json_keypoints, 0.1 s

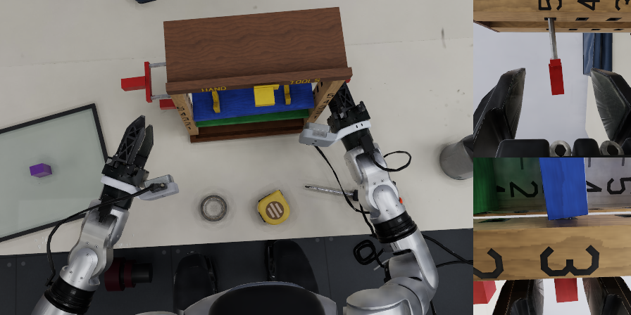R 383 -160 135, 96 26 -1, 1 0 100, 30. L 308 160 194, 91 -41 3, 3 -1 -100, 51. Camera 138 26 831, 17 -1 -99, -8 -100 0
{"right": {"points": [267.4, -192.2, 136.2, 383.0, -160.5, 110.4, 383.3, -160.4, 160.2]}, "left": {"points": [198.6, 208.6, 190.1, 309.1, 159.4, 157.8, 307.2, 160.0, 229.3]}}

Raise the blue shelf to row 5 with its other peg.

{"right": {"points": [267.4, -192.1, 136.2, 383.0, -160.3, 110.8, 383.3, -160.3, 159.9]}, "left": {"points": [196.3, 174.0, 156.2, 299.2, 108.7, 127.2, 295.0, 109.8, 199.1]}}
